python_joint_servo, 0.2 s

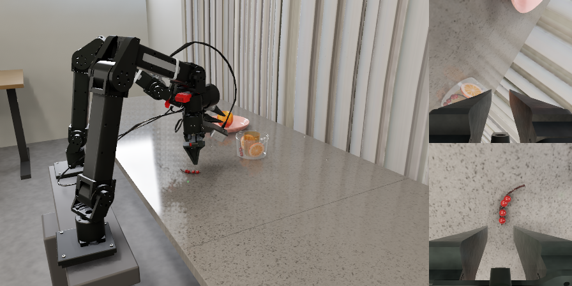R joints 27 104 84 -66 1 49, 314 -88 50, 5 2 -100, 37 93 3, 31. L joints -16 101 61 12 3 56, 493 117 98, 85 -26 -45, 52 43 74, 23. Camera -31 -1004 457, 38 86 -34, 91 -41 0
right.servo_j([0.470, 1.821, 1.470, -1.145, 0.012, 0.858])
right.gripper.move(0.031)
left.servo_j([-0.278, 1.769, 1.068, 0.214, 0.058, 0.985])
left.gripper.move(0.023)

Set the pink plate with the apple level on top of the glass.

right.servo_j([0.429, 1.931, 1.610, -1.286, -0.077, 0.789])
right.gripper.move(0.032)
left.servo_j([-0.216, 1.753, 1.091, 0.090, 0.074, 1.107])
left.gripper.move(0.024)
